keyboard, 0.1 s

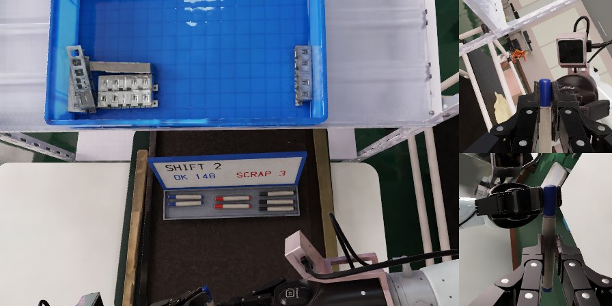R -35 491 -144, -95 25 -17, 16 88 45, 9. L -66 480 -118, 81 -9 59, 17 -92 -36, 10. Camera 871, -4 97 22, 100 5 0

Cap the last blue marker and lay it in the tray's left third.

R> a1 r1 w3 x9 L> f1 s2 x10
